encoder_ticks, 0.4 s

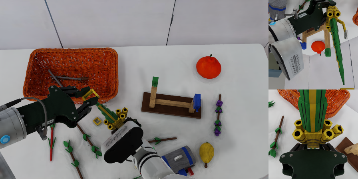R joints 42 113 15 85 159 57 -106, 388 31 80, 71 36 -60, 60 -76 25, 24. L joints -6 -63 -63 -126 101 -18 195, 351 83 318, 56 -72 -41, 79 61 0, 22. Camera 110 -6 764, 50 -1 -87, -2 -100 0
2524,3339,2214,3021,3855,2692,837,24,1974,1334,1334,618,3193,1844,4272,22

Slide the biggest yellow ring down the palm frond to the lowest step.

2524,3339,2214,3021,3855,2692,837,0,1971,1302,1365,647,3206,1851,4295,0
